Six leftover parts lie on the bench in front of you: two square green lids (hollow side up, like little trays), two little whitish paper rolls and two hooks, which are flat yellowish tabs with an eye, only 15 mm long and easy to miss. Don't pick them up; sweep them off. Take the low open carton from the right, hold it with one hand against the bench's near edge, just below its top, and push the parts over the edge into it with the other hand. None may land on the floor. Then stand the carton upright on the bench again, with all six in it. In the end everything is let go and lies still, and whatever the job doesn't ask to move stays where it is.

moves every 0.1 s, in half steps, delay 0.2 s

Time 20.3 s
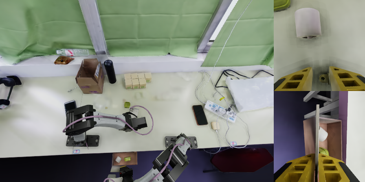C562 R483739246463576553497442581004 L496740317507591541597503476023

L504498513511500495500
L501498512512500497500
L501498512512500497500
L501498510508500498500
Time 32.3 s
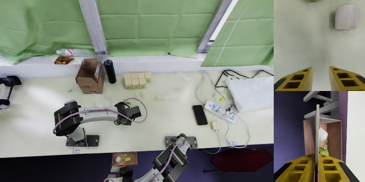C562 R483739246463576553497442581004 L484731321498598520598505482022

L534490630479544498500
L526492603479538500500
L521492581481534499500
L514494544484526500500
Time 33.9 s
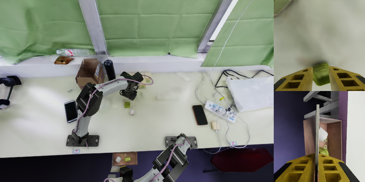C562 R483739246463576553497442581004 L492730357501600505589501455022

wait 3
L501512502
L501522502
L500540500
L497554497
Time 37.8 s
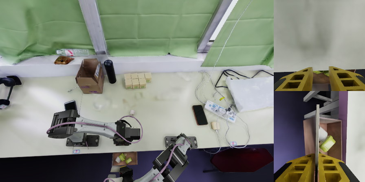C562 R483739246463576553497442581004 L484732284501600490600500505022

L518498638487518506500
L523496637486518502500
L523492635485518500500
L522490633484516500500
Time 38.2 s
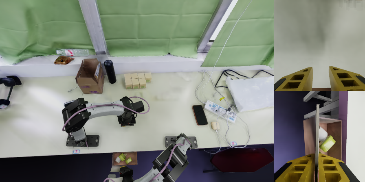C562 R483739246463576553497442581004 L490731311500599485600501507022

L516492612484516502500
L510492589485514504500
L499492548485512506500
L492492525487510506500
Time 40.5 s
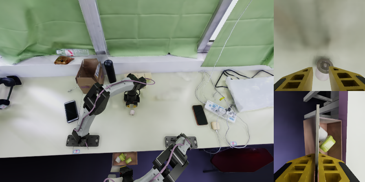C562 R483739246463576553497442581004 L495735340496597475600504499022

L522496475532496489500
L521488455526494489500
L517486435518494491500
L514486423514494492500
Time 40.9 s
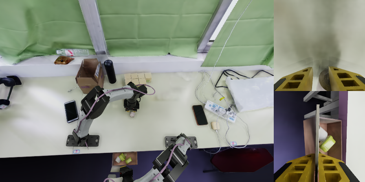C562 R483739246463576553497442581004 L494740334495599485600505497022

L514488422512492492500
L511488420512492492500
L511490418510490493500
L511490418510490493500
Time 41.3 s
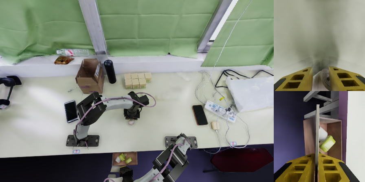C562 R483739246463576553497442581004 L495740319495599488600505496022

L508490417510490493500
L508490417508490492500
L508490415508488492500
L509492414508488492500
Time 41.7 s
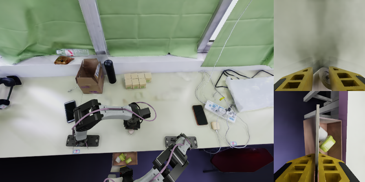C562 R483739246463576553497442581004 L495739303495599490600505495022

L509494412506488492500
L507496413506488492500
L507496413504488493500
L507494413504488493500
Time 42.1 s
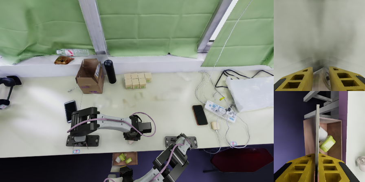C562 R483739246463576553497442581004 L496739287495599491600505494022

L506494417504488493500
L508494423504488493500
L506486455504488493500
L507478481504488491500
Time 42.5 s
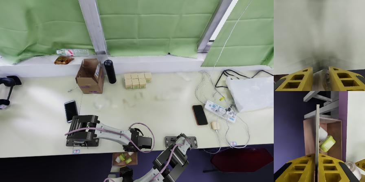C562 R483739246463576553497442581004 L495740272494600492600505494022

L504456522504492491500
L501434548506496490500
L481408582506502492500
L462394602509510493500
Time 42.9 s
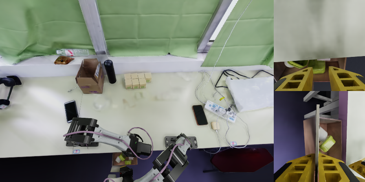C562 R483739246463576553497442581004 L494738268495600492600505497022

L424404615509514495540
L393420617510518499540
L369440613511520503540
L358454608510522507534
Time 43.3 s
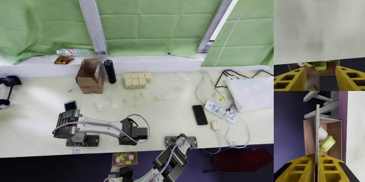C562 R483739246463576553497442581004 L490723284501600493600499498050

L359460605510524507524
L361460605510524506508
L362460601508526506500
L363460598508528506500
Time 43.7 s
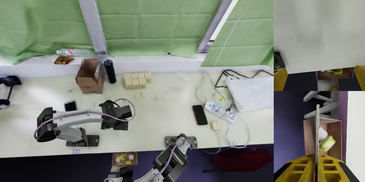C562 R483739246463576553497442581004 L471714302502600495600498496094

L381466581506532507500
L401466571507532504500
L435470551509532502500
L454478538509526502500
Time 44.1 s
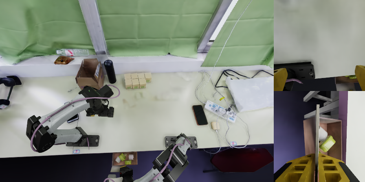C562 R483739246463576553497442581004 L450708318500600496600499494094

L475486522509522502500
L487490514507514502500
L494492510507510502500
L497494511509504502500
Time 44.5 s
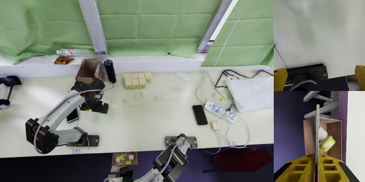C562 R483739246463576553497442581004 L444706323500600496599499484094

L497494511509502502500
L497496511509502502500
L497496511508502500500
L499496511506500498500
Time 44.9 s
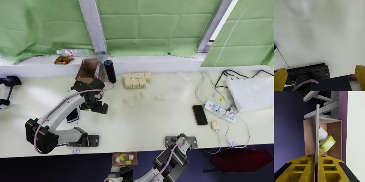C562 R483739246463576553497442581004 L443706323499600496598500482094

L502496508506500498500
L502496506
L501496504
L502498501
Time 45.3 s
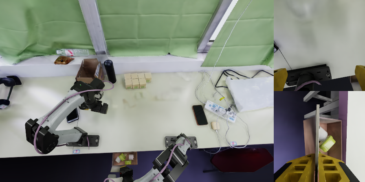C562 R483739246463576553497442581004 L443705324499600498598501481094

hold
hold
hold
hold
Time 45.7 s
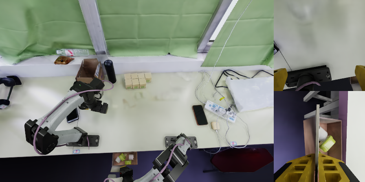C562 R483739246463576553497442581004 L443705325499600500598501481094

R498494494
R499486488
R499454482498500501497
R497426476
R496392476493500504497
R492368477488500508497
R489372484486500508497
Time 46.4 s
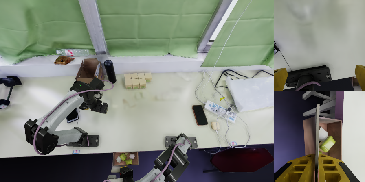C562 R484734246465576555495440580004 L443705325499600500598501481094

R489386491484500509497
R487432520485500506497
R483468538483498507497
R479496558479496508497
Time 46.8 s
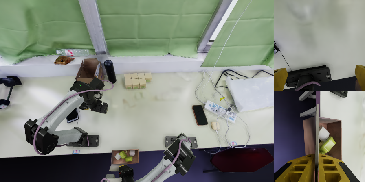C562 R485714249466576555496440580004 L443705325499600500598501481094

R471510566478494512497
R457514564476494517497
R447512556473490522497
R440524529473488524497
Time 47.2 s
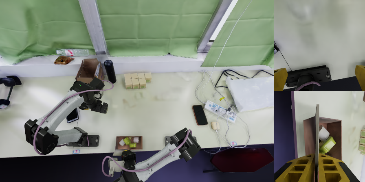C562 R490712269473576559495437578004 L443705325499600500598501481094

R436536509472488526497
R432540473472486526497
R431538453472486526497
R430526441471488529497
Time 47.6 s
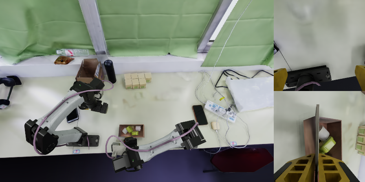C562 R492716285476576560494437577004 L443705325499600500598501481094

R432522442471492529497
R436518443472492526497
R441518444472492525497
R443518443473492522497
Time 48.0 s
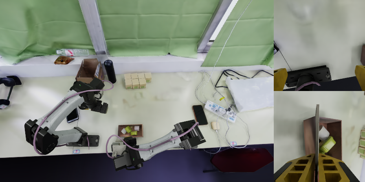C562 R490719285473576559493437578004 L443705325499600500598501481094

R445516443473494522497
R445516445472494520497
R445516445472494520497
R446516448472494520497
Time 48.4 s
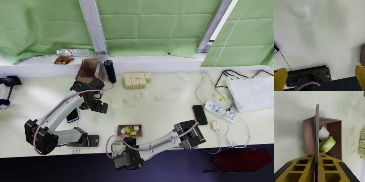C562 R490719285472576559494437578004 L443705325499600500598501481094

R449516450474494520497
R454512455476494517497
R462512461479496514497
R473510470482496511497
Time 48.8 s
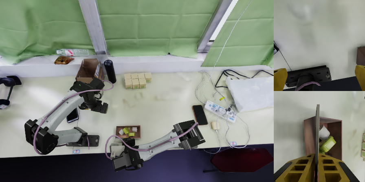C562 R487720283468576556496440580004 L443705325499600500598501481094

R481508478488496508497
R489506484491498505497
R495506491494498502497
R498504494
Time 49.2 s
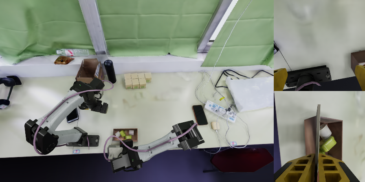C562 R483720279464578551498445583004 L443705325499600500598501481094

R500504494498498499540
R501504496498498499540
R502498499500500500528
R500486508505502505500
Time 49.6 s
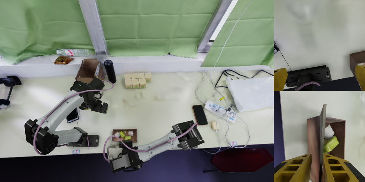C562 R483722277464580548496448585029 L443705325499600500598501481094

R504474505505504505500
R507466502505504505500
R518440489505504505500
R525414477506504507500
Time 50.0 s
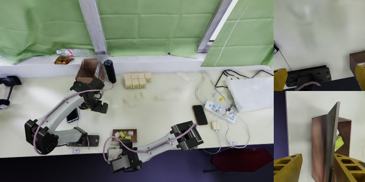C562 R484723276465582546494449586043 L443705325499600500598501481094

R531392469505504509540
R538386471505506509540
R538408487506508507534
R534430501507510502513
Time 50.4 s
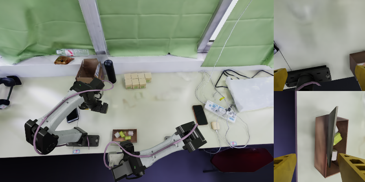C562 R486714270463581545493449586071 L443705325499600500598501481094

R527456513509510502507
R517468518507508502500
R511472518507508504500
R506474515506506507500
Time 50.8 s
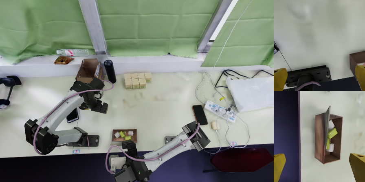C562 R490707266464581546494449586094 L443705325499600500598501481094

R502472514506506507500
R499472513504504507500
R499474511504504507500
R500480508502502506500
